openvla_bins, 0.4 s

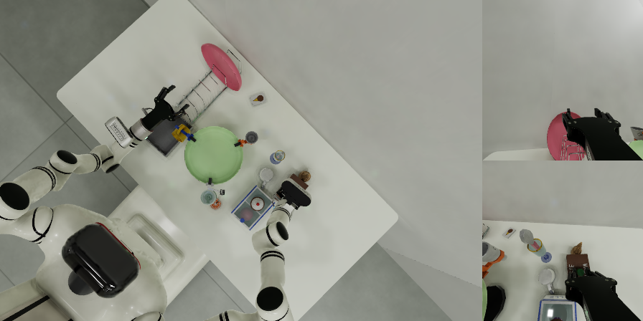R 174 109 1269, 29 -27 92, 77 64 -5, 28. L -196 -194 1156, 77 -59 -24, 60 80 -6, 67. Camera 1354, 1 -7 -100

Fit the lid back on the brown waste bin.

129 127 131 127 127 129 72 128 128 128 128 128 128 255
